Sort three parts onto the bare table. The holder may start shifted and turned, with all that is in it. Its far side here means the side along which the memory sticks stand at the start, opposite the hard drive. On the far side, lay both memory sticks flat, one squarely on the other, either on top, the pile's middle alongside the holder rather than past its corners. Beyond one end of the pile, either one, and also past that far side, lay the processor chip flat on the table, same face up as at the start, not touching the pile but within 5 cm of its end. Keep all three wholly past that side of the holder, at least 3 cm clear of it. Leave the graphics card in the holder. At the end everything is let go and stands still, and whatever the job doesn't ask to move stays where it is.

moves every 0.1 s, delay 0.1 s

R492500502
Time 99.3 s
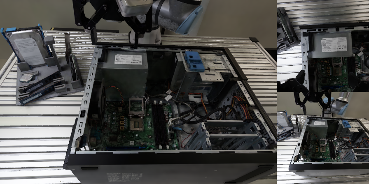C550 R490558330500600504600500495087

R484499504
R468500509500503500500
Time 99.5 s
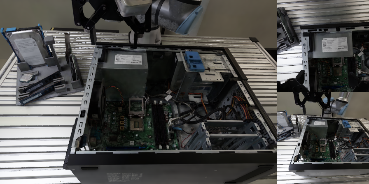C550 R489558331500600504600500495087

R458501511500505500500
R443505515499510500500
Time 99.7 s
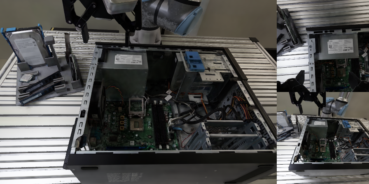C550 R483558332501600505600500493087

R435508516499513501500
R431515518499517501500
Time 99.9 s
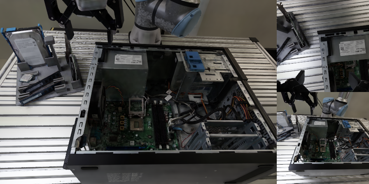C550 R472559335501600504599500487087

R432520518499519501500
R433526518498522501500
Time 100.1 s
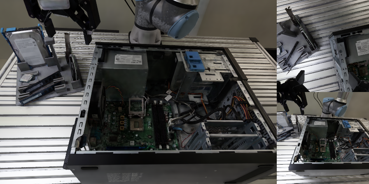C550 R463561337501600504598500479087

R435530517498524501500
R439537516499524500500
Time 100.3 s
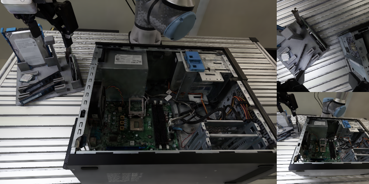C550 R450565340500600502594500466087

R442541516499523500500
R452545513499518500500
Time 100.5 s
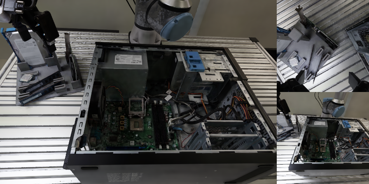C550 R436574344500600501586500449087

R461545511499513501500
R475542507499507500500
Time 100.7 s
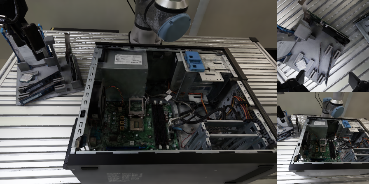C550 R427582346500600500580500440087

R483537505500503500500
R492528502
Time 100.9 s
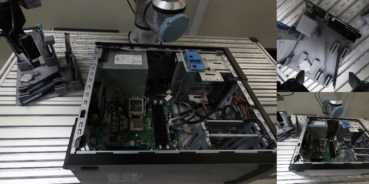C550 R423590347500600500577500436087

R496520501
R499510501
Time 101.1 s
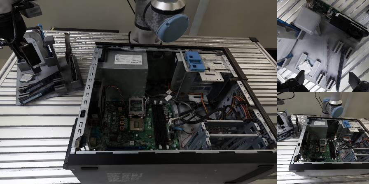C550 R421595348500600500577500436087

R500504501
hold
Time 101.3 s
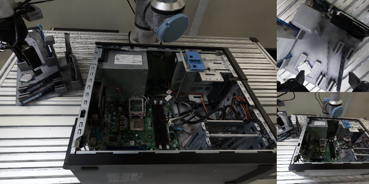C550 R421596348500600500577500436087

hold
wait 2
R502503501500501500479
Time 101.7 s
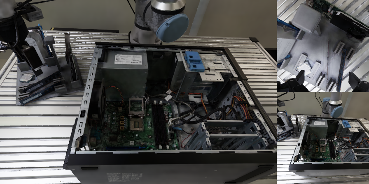C550 R421596348500600500577500436087

R504507501500501500479
R505511501500501500460
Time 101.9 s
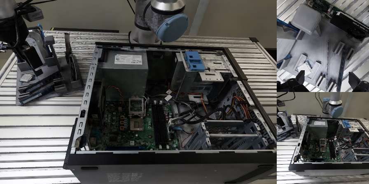C550 R422597348500600500577500436080

R505512501500500500472
R504514501500500500460
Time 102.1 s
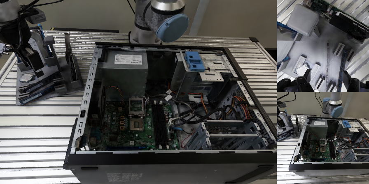C550 R422599348500600500577500436060

R503514501500500500470
R502514500500500500472
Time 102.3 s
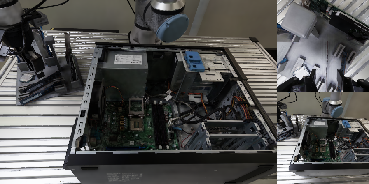C550 R423601349500600500577500436046

R502513500500500500486
R502514500500500500494
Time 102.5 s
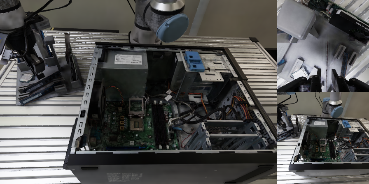C550 R423604349500600500577500436021

R502514500
R501512499
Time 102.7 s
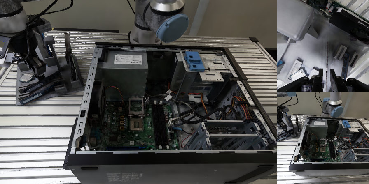C550 R424606349500600500577500436018

R501510499
R501506499
